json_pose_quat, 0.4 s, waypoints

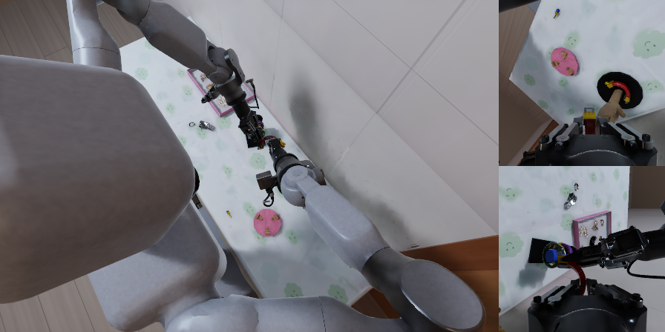R 402 149 288, 26 76 -60, 6 61 79, 9. L 380 159 252, 7 -69 -72, 70 54 -46, 18. Camera 107 -174 1105, 21 31 -93, 83 -56 0
{"right": {"position": [0.402, 0.149, 0.288], "rotation": [0.107, 0.084, 0.890, 0.434], "gripper": 0.009}, "left": {"position": [0.380, 0.159, 0.252], "rotation": [0.172, 0.340, 0.862, -0.335], "gripper": 0.018}}

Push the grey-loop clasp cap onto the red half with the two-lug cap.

{"right": {"position": [0.403, 0.148, 0.287], "rotation": [0.108, 0.085, 0.890, 0.434], "gripper": 0.000}, "left": {"position": [0.383, 0.160, 0.255], "rotation": [0.151, 0.347, 0.867, -0.325], "gripper": 0.000}}
